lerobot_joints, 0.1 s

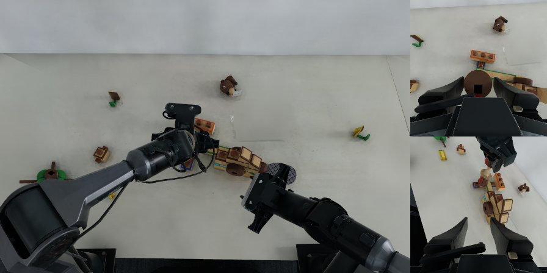R joints 47 59 -24 3 18 -22, 180 -105 150, 45 47 -76, 85 -47 22, 45. L joints -49 99 -66 28 42 -59, 320 51 142, 48 -5 -88, -10 -99 0, 60. Camera 2 2 849, 42 1 -91, 1 -100 0
{"right_j1.pos": 46.5, "right_j2.pos": 58.6, "right_j3.pos": -24.0, "right_j4.pos": 2.7, "right_j5.pos": 18.4, "right_j6.pos": -21.6, "right_grip.pos": 45, "left_j1.pos": -48.7, "left_j2.pos": 99.4, "left_j3.pos": -66.2, "left_j4.pos": 28.3, "left_j5.pos": 41.7, "left_j6.pos": -59.5, "left_grip.pos": 61}

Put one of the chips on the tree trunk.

{"right_j1.pos": 46.5, "right_j2.pos": 58.6, "right_j3.pos": -24.0, "right_j4.pos": 2.7, "right_j5.pos": 18.4, "right_j6.pos": -21.6, "right_grip.pos": 45, "left_j1.pos": -49.4, "left_j2.pos": 96.9, "left_j3.pos": -67.0, "left_j4.pos": 27.1, "left_j5.pos": 44.8, "left_j6.pos": -58.6, "left_grip.pos": 62}
